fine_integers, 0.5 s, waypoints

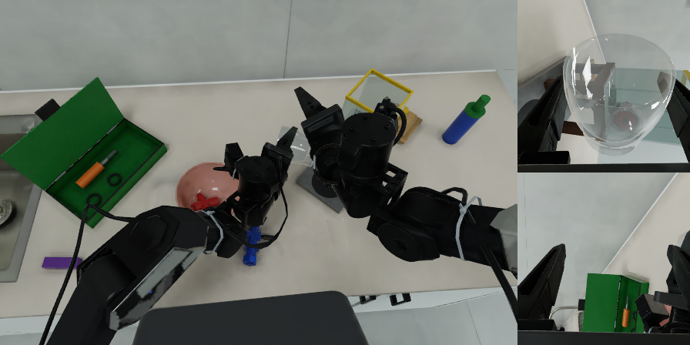R 427 -114 291, 95 19 -26, -18 -37 -91, 76. L 465 -99 142, 84 -50 -22, 14 -18 97, 70. Camera 98 -2 722, 47 -4 -88, -9 -100 0
42732,-11359,29122,-17429,10036,-11532,7636,46462,-9853,14238,16543,8530,7955,6967

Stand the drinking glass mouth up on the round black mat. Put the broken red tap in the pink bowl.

42661,-11390,33338,-17297,9973,-11586,7736,45032,-14140,11761,19350,3406,12297,2870
